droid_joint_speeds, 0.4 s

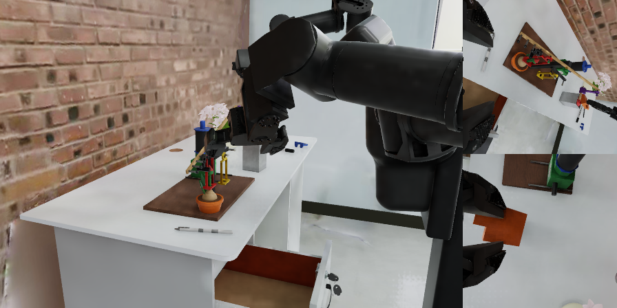R joints 17 -136 -20 -96 -159 60 -28, 444 -321 167, 24 2 -97, 10 -99 1, 39. L joints 99 61 123 -144 87 37 -41, 305 238 210, 40 -68 -61, -86 -50 1, 82. Camera 55 958 423, 34 -90 -27, -94 -35 0

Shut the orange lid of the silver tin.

[-0.04, 0.05, 0.03, -0.11, 0.00, -0.07, -0.04, 0.51, 0.00, 0.00, 0.00, 0.00, 0.00, 0.00, 0.00, 0.00]
